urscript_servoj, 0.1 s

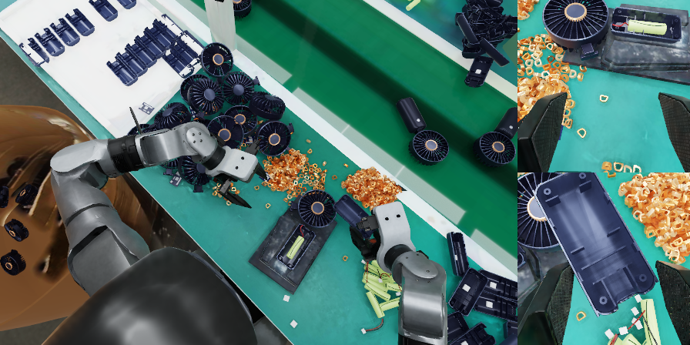R joints -57 -54 39 0 42 55 36, 336 -94 93, 32 53 -78, 85 -53 -1, 54. L joints -17 72 -15 -23 -38 28 -52, 235 112 100, 20 -74 -65, -96 -27 2, 65. Camera 117 -10 708, 23 23 -95, 70 -72 0
servoj([-0.9869, -0.9368, 0.6740, -0.0017, 0.7337, 0.9534, 0.6210]) # right
rq_move(86) # right
servoj([-0.2926, 1.2593, -0.2624, -0.3961, -0.6685, 0.4858, -0.9070]) # left
rq_move(55) # left

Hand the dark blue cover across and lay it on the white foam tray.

servoj([-0.9849, -0.9210, 0.6829, -0.0719, 0.7467, 0.9809, 0.5979]) # right
rq_move(208) # right
rq_move(52) # left
